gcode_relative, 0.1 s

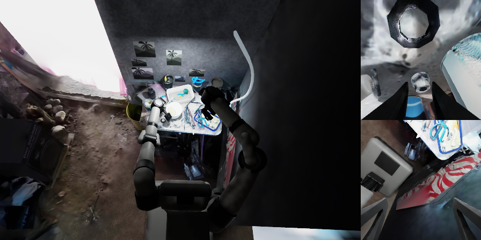R 401 -142 398, 1 1 -100, 67 -74 0, 89. L 590 208 17, -5 37 -93, -81 52 26, 31. Camera -102 31 1292, 46 -1 -89, 3 -100 2

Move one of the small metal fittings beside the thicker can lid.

T2 G91 G1 X0.0 Y0.0 Z0.0 A0.0 B0.0 C0.0 S29.8
